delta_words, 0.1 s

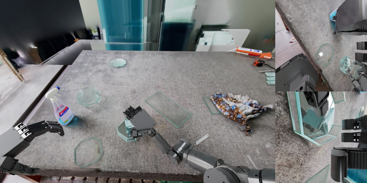R -36 658 429, -30 88 36, 16 42 -89, 45, tips -59 -63 138, -69 -115 136, -45 -133 135, -6 -90 64. L -374 521 211, 35 94 -6, 15 1 99, 123, tips -61 49 146, -92 187 127, -70 213 122, -11 105 32. Base. Camera 717, -1 69 72, 100 1 0

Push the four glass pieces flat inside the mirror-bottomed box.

R up 2 near 1 tipaway 0 open 2t500500500i500500500m500501500r500500499 L open 1t500500500i500500500r500500500 B500500500
